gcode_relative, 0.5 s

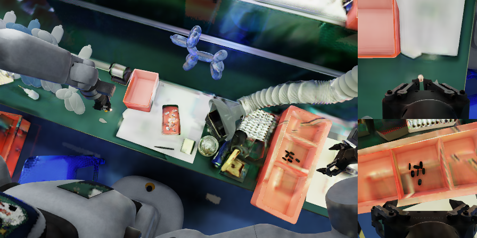R 437 -671 150, 4 10 -99, 94 -35 0, 100. L 384 214 74, 0 -1 -100, -100 -8 0, 10. Camera 144 -198 966, 31 11 -94, 33 -95 0

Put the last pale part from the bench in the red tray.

T1 G91 G1 X0.0 Y0.0 Z0.0 A0.0 B0.0 C0.0 S101.7
T2 G91 G1 X-1.2 Y3.2 Z28.3 A0.2 B0.5 C-6.6 S5.4
